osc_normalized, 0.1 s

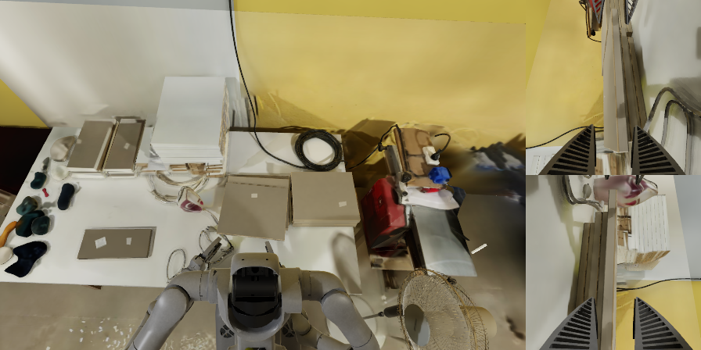R 251 -49 98, 94 35 -4, 4 2 100, 49. L 265 186 108, 82 -55 -16, -14 8 -99, 49. Camera -145 -12 1454, 50 -1 -86, 0 -100 1

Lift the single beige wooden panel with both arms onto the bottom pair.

[0.001, -0.002, -0.010, 0.008, -0.022, 0.003, 0.15, 0.001, -0.001, -0.011, -0.016, -0.015, -0.001, 0.16]
